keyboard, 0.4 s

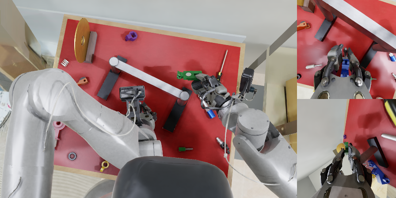R 149 1127 253, -45 55 70, 6 80 -59, 11. L -24 1177 176, -4 77 64, 100 -3 9, 11. Camera 1255, 0 99 17, 100 0 0

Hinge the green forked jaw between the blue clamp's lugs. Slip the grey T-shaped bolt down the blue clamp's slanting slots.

R> a4 r17 s15 i13 q8 l6 x11 L> d7 f15 s9 i2 e4 j2 x11
